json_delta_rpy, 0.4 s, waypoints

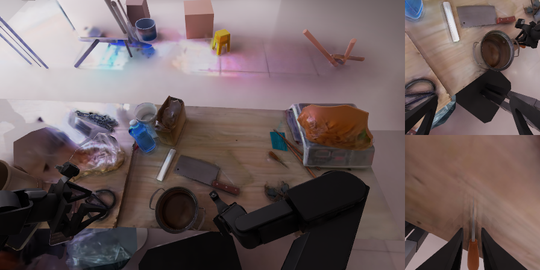R 349 -220 19, 1 0 -100, 36 -93 0, 22. L 475 147 261, 6 -53 -84, -71 -62 34, 92. Base. Camera 353 -121 745, 46 -12 -88, -24 -97 1

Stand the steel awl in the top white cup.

{"right": {"position": {"x": 0.8, "y": 0.2, "z": -8.4}, "rotation": {"roll": 0.1, "pitch": -0.1, "yaw": 0.1}}, "left": {"position": {"x": 0.9, "y": 0.4, "z": 0.2}, "rotation": {"roll": 0.3, "pitch": -0.2, "yaw": 0.3}, "grip": 0.91}}
